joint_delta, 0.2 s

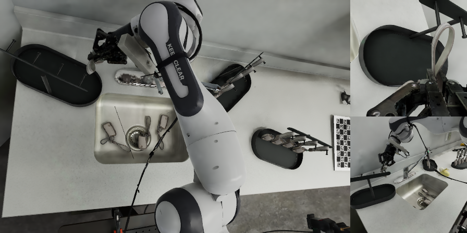R joints -12 63 29 -47 21 95 15, 735 194 323, -21 70 -68, 34 71 62, 9. Camera 441 204 1018, 15 -36 -92, -4 -93 36

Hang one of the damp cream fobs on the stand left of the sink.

R496480504458503524497491
